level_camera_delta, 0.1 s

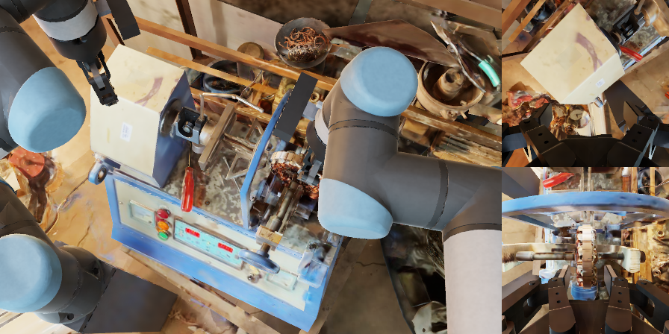R 92 714 264, -14 99 6, 41 0 91, 42. L -249 666 386, -4 100 -1, 43 1 -90, 85. Camera 971, -1 94 33, 100 1 0

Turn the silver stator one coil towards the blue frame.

R499508500500500500499
